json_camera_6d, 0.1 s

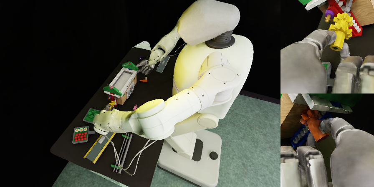R -43 -178 1160, -89 39 -24, -9 -66 -74, 19, tips -30 -83 197, -27 -107 197, -15 -76 100, 4 -80 92, 22 -87 79. L -194 88 930, 5 -69 72, 8 72 69, 15, tips -30 92 191, -31 116 191, -12 79 98, 5 80 91, 24 86 80. Camera 863, 0 -65 -76
{"right": {"position": [-0.043, -0.178, 1.160], "rotation": [0.450, 0.640, -0.623, -0.086, -0.664, -0.743], "gripper": 0.019, "thumb": [-0.030, -0.083, 0.197], "index": [-0.027, -0.107, 0.197], "middle": [-0.015, -0.076, 0.100], "ring": [0.004, -0.080, 0.092], "little": [0.022, -0.087, 0.079]}, "left": {"position": [-0.194, 0.088, 0.930], "rotation": [0.996, -0.019, -0.090, 0.076, 0.719, 0.691], "gripper": 0.015, "thumb": [-0.030, 0.092, 0.191], "index": [-0.031, 0.116, 0.191], "middle": [-0.012, 0.079, 0.098], "ring": [0.005, 0.080, 0.091], "little": [0.024, 0.086, 0.080]}}

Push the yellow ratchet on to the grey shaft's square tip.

{"right": {"position": [-0.043, -0.178, 1.160], "rotation": [0.449, 0.641, -0.623, -0.087, -0.663, -0.744], "gripper": 0.005, "thumb": [-0.030, -0.083, 0.197], "index": [-0.027, -0.107, 0.197], "middle": [-0.015, -0.076, 0.100], "ring": [0.004, -0.080, 0.092], "little": [0.022, -0.087, 0.079]}, "left": {"position": [-0.193, 0.088, 0.931], "rotation": [0.996, -0.021, -0.091, 0.078, 0.720, 0.690], "gripper": 0.000, "thumb": [-0.030, 0.092, 0.191], "index": [-0.031, 0.116, 0.191], "middle": [-0.012, 0.079, 0.098], "ring": [0.005, 0.080, 0.091], "little": [0.024, 0.086, 0.080]}}
